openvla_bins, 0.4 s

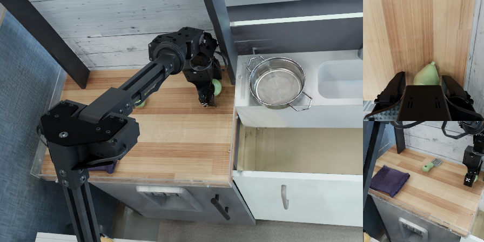R 60 -61 777, 28 42 87, 17 -91 38, 54. Camera 686, -27 -41 -87

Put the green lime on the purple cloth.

127 128 129 129 129 128 146
